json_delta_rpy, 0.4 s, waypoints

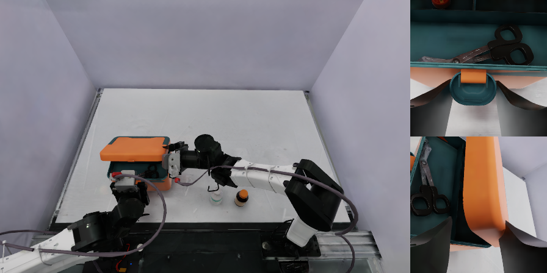R 265 138 185, 16 97 -18, 77 -1 64, 50. L 185 232 106, 94 0 -33, 1 -100 2, 49. Camera -96 9 839, 56 -2 -83, -2 -100 2

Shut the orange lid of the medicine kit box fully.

{"right": {"position": {"x": -14.4, "y": -25.8, "z": -20.0}, "rotation": {"roll": -1.5, "pitch": -14.9, "yaw": 1.6}}, "left": {"position": {"x": 0.1, "y": 2.0, "z": 0.0}, "rotation": {"roll": 1.7, "pitch": 0.2, "yaw": -0.4}, "grip": 0.06}}
